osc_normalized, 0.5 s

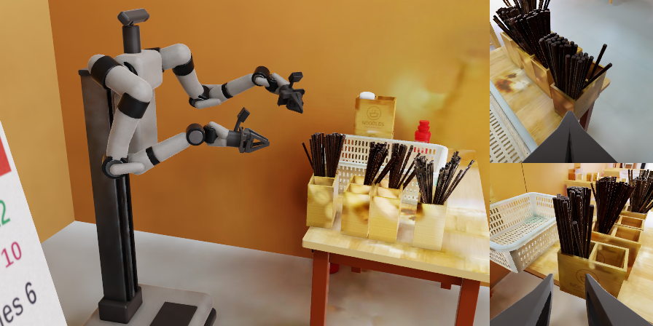R 507 -18 269, 93 34 -15, 35 -94 -1, 28. L 600 189 335, 57 -73 -39, -79 -62 0, 0. Base. Camera 838 -1723 826, -22 91 -34, 97 23 0

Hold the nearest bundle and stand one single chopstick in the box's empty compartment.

[0.000, 0.000, 0.000, 0.000, 0.000, 0.000, 0.37, 0.001, 0.001, 0.002, 0.000, 0.000, 0.000, 1.00, 0.132, -0.022, 0.014]
